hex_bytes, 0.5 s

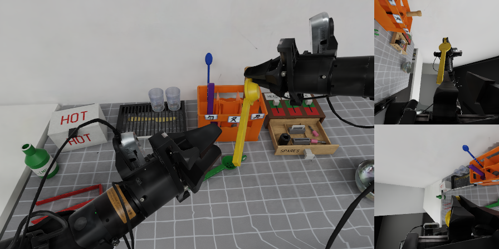R 116 259 350, -79 33 51, 42 91 5, 10. L 27 261 195, 81 -11 58, -12 -99 -1, 40. Camera 589, -3 75 66, 100 3 0

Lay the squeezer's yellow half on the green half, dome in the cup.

67E7C276A89B6A4933FFF7388117EF7A677A6FB972
